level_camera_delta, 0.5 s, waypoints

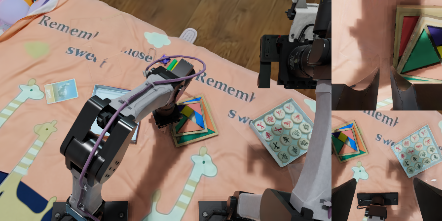R 260 553 272, 1 89 46, 100 -1 -1, 87. L 18 848 251, -3 100 1, 95 3 31, 16. Camera 879, 2 94 34, 100 -2 0

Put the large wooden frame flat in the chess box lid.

R500500500 L510506502499500495499
